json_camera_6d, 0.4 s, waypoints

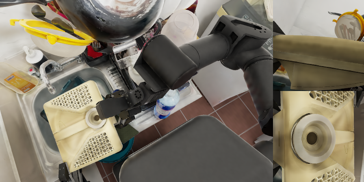R -88 78 598, -60 37 71, -39 -91 14, 77. L -222 241 556, -38 -91 14, 31 2 95, 33. Camera 792, 0 -31 -95
{"right": {"position": [-0.088, 0.078, 0.598], "rotation": [-0.694, 0.193, -0.693, -0.392, -0.910, 0.138], "gripper": 0.077}, "left": {"position": [-0.222, 0.241, 0.556], "rotation": [0.871, -0.408, -0.273, 0.308, 0.020, 0.951], "gripper": 0.033}}

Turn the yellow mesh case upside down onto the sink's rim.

{"right": {"position": [-0.074, 0.069, 0.553], "rotation": [-0.699, 0.053, -0.713, -0.369, -0.881, 0.296], "gripper": 0.073}, "left": {"position": [-0.195, 0.244, 0.570], "rotation": [0.599, -0.560, -0.573, 0.680, -0.023, 0.733], "gripper": 0.000}}
